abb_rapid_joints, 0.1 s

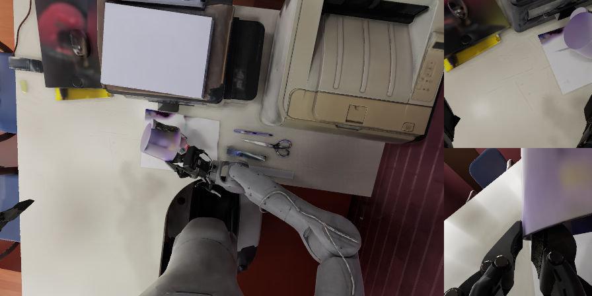R joints -46 -69 -4 -75 -22 -27 -20, 284 167 111, 13 99 3, 81 -9 -58, 7. L joints 120 -64 -163 -128 -4 -42 -80, 259 446 359, 76 -33 -55, -40 -92 -1, 121. Camera 438 -35 747, -14 3 -99, 8 -100 -5
T_ROB_R: MoveAbsJ [-45.8,-68.8,-3.7,-74.8,-21.8,-27.1,-20.0], vmax, fine, tool0;
T_ROB_R: g_MoveTo 7.3;
T_ROB_L: MoveAbsJ [120.4,-63.9,-163.3,-128.2,-3.5,-41.7,-80.0], vmax, fine, tool0;
T_ROB_L: g_MoveTo 120.6;

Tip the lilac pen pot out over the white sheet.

T_ROB_R: MoveAbsJ [-41.7,-67.6,-2.8,-83.5,-13.1,-16.7,-5.9], vmax, fine, tool0;
T_ROB_R: g_MoveTo 0.0;
